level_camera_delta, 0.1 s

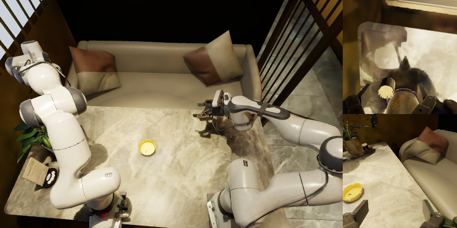R 155 970 658, -84 46 28, 37 13 92, 88. L -696 987 741, 1 96 -27, 99 2 11, 79. Camera 1165, 1 84 54, 100 -1 0

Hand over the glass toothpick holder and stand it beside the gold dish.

R470507512508486513500 L474528483490500497501
